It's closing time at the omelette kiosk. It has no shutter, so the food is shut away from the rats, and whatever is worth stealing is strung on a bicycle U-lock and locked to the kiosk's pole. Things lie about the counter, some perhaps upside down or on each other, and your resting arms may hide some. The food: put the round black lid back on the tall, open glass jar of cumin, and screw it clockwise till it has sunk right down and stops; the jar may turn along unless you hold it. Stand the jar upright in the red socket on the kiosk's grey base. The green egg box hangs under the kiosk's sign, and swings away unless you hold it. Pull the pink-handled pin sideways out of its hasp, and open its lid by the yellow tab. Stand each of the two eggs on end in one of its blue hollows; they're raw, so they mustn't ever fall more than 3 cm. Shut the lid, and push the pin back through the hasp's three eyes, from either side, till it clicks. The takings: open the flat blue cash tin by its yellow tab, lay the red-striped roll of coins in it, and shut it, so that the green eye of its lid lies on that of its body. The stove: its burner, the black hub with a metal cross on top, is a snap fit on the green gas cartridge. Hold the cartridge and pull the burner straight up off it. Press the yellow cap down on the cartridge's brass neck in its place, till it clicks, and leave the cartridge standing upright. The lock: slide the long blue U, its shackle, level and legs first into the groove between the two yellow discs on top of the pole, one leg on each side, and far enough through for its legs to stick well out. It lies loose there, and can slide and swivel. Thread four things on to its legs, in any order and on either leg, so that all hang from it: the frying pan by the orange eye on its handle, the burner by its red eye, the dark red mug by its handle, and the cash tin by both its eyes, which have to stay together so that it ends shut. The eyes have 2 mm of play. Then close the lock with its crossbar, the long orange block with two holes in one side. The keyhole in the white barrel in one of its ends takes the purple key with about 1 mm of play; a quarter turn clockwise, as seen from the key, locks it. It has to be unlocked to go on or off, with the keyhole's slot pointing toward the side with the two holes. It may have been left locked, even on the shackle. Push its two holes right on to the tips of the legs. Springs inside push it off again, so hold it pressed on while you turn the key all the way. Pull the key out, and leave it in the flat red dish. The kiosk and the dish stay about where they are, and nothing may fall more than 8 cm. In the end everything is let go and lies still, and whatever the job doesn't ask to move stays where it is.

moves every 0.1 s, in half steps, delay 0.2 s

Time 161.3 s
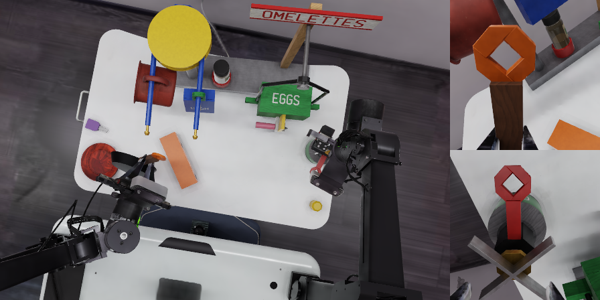C587 R561714261502600503413500549053 L454700256526526593584541465017

L506466499511466436490
L503470508510472446490
L501480512506482467490
L502488514504490481490
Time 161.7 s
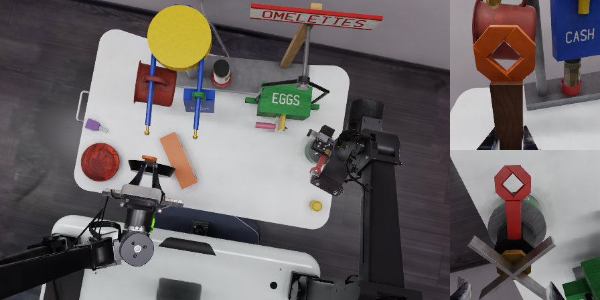C587 R561714261502600503413500549053 L456695256512513598599509487017

L499494510503496492490
L500496504501498494490
hold
hold
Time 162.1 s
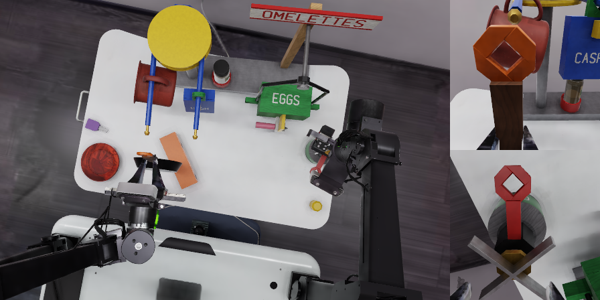C587 R561714261502600503413500549053 L456694258509511599600502491017

hold
hold
hold
hold
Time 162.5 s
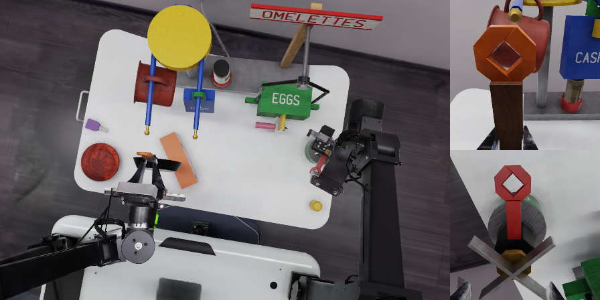C587 R561714261502600503413500549053 L456694258509511599600502490017

hold
hold
hold
hold
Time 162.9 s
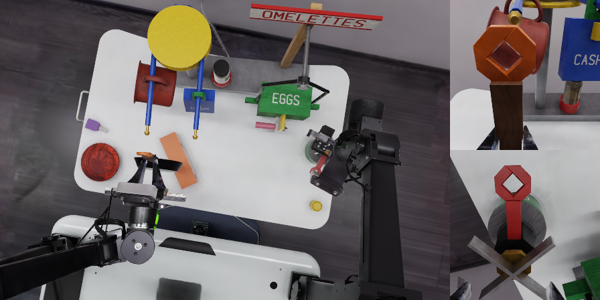C587 R561714261502600503413500549053 L456694258509511599600501490017

L500498502498498500490
L502494504494498499490
L501494506488498501490
L501494508484498502490
L501500506484498504490
L499502506486498504490
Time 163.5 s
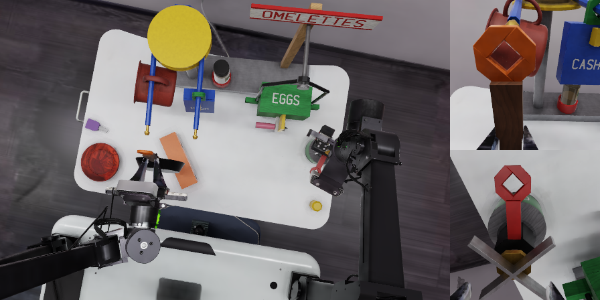C587 R561714261502600503413500549053 L457691259508517598600499492017

L497500510486498502490
L499498510490500501490
L497500510
L497500512
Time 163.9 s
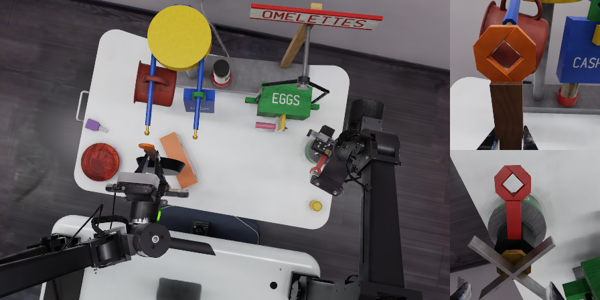C587 R561714261502600503413500549053 L458691260508524597600499492017

L499498512
L500496514
L502498516
L502498514
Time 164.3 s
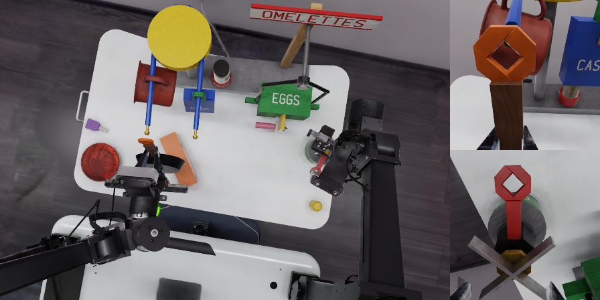C587 R561714261502600503413500549053 L457691262508525597600499492017

L502498514
L502496516
L502496514
L502496514
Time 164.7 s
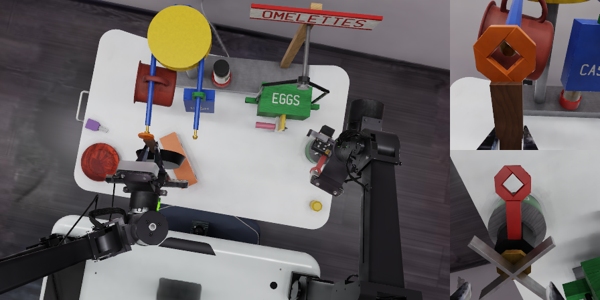C587 R561714261502600503413500549053 L458691265508525597600499492017

L502494514
L503494510
L501494510
L501494512
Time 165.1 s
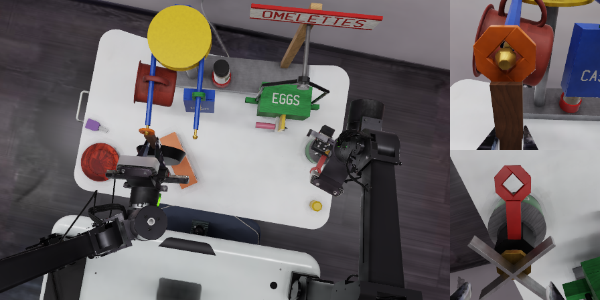C587 R561714261502600503413500549053 L458691267507525597600499493017

L502494514
L504494514
L501496512
L501498510
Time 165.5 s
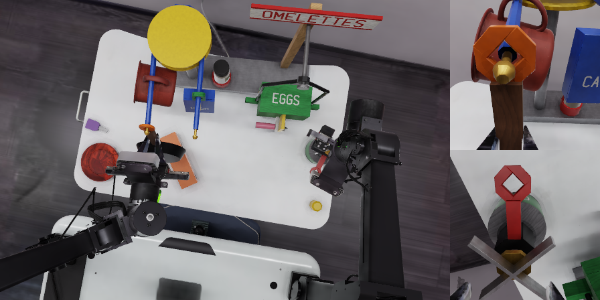C587 R561714261502600503413500549053 L458691269507525597600499493017

L501500508
L503502508502500498490
L505504505
L501506506504500500490
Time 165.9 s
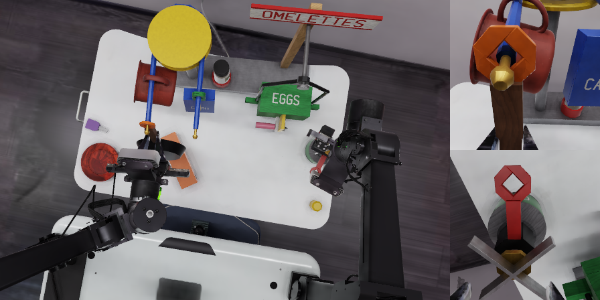C587 R561714261502600503413500549053 L458691270507525597600499493017

L499508506504500502490
L499508508506500501490
L499508510510500501490
L499506512512500503490
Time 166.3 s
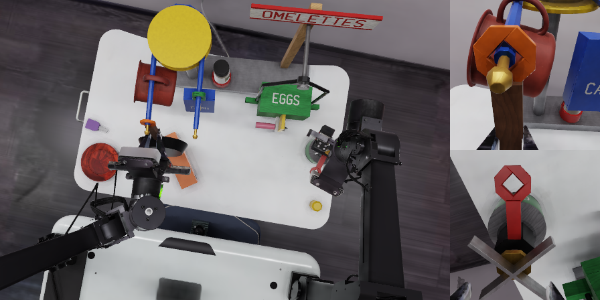C587 R561714261502600503413500549053 L459691272507521597600497493017

L502506514514502502490
L502506514515502504490
L501504510509504505490
L501504510509504505490
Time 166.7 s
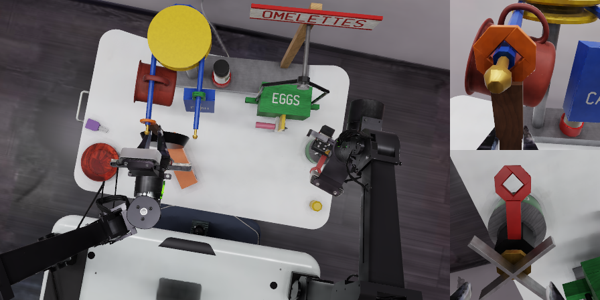C587 R561714261502600503413500549053 L459691274507511599600496494017

L502504514510502503490
L503504512508502503490
L501504508506502503490
L501504506506502503490
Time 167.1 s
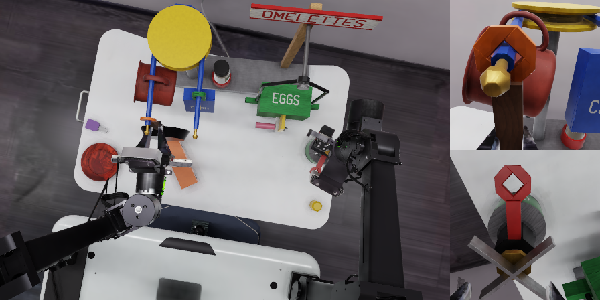C587 R561714261502600503413500549053 L459691276506505600600496494017

L500504504
L500504502
L500504502
L500504502
